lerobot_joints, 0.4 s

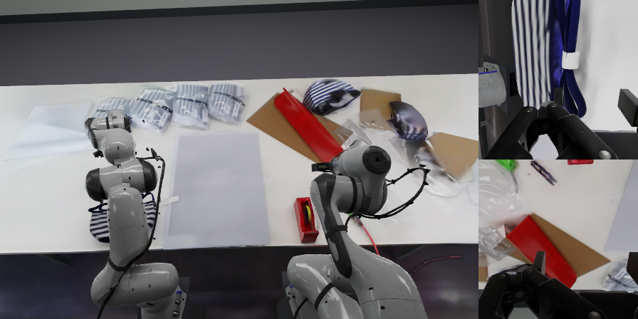R joints -4 -64 -8 -160 -4 126 -8, 347 -367 398, 49 -1 -87, 4 100 1, 89. L joints 4 53 21 -69 -2 75 107, 505 516 112, -72 -4 -69, 69 8 -72, 65. Camera -153 -30 1205, 57 -1 -82, -5 -100 -2
{"right_j1.pos": -4.3, "right_j2.pos": -63.7, "right_j3.pos": -7.8, "right_j4.pos": -160.2, "right_j5.pos": -3.5, "right_j6.pos": 126.3, "right_j7.pos": -7.5, "right_grip.pos": 100, "left_j1.pos": 4.4, "left_j2.pos": 52.5, "left_j3.pos": 21.0, "left_j4.pos": -69.0, "left_j5.pos": -1.7, "left_j6.pos": 74.9, "left_j7.pos": 107.2, "left_grip.pos": 73}

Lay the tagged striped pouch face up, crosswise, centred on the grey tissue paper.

{"right_j1.pos": -4.3, "right_j2.pos": -63.7, "right_j3.pos": -7.8, "right_j4.pos": -160.2, "right_j5.pos": -3.5, "right_j6.pos": 126.3, "right_j7.pos": -7.5, "right_grip.pos": 100, "left_j1.pos": 5.9, "left_j2.pos": 58.5, "left_j3.pos": 20.4, "left_j4.pos": -58.9, "left_j5.pos": -0.5, "left_j6.pos": 68.7, "left_j7.pos": 111.2, "left_grip.pos": 74}
